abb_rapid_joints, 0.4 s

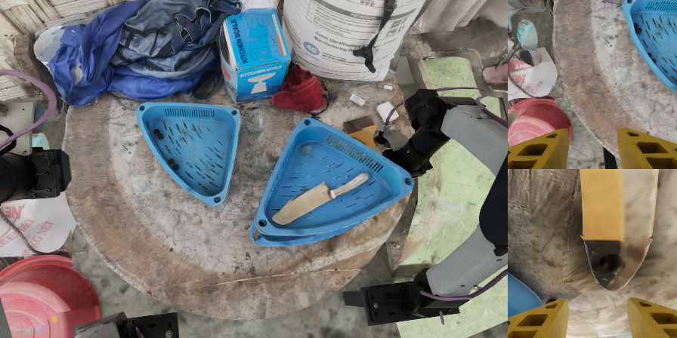R joints -7 110 70 -65 -10 -17, 277 -314 31, -23 20 -95, 13 -96 -24, 40. L joints 11 79 98 -85 5 12, 276 350 301, 43 0 -90, -3 -100 -1, 33. Camera 65 92 832, 32 -10 -94, -12 -99 7
T_ROB_R: MoveAbsJ [-6.7,109.6,70.4,-65.4,-10.0,-17.4], vmax, fine, tool0;
T_ROB_R: g_MoveTo 39.9;
T_ROB_L: MoveAbsJ [11.3,78.8,98.3,-84.6,4.8,11.6], vmax, fine, tool0;
T_ROB_L: g_MoveTo 33.0;

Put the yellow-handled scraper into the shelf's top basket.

T_ROB_R: MoveAbsJ [-2.0,103.2,69.2,-52.2,-5.3,-13.5], vmax, fine, tool0;
T_ROB_R: g_MoveTo 51.7;
T_ROB_L: g_MoveTo 33.4;
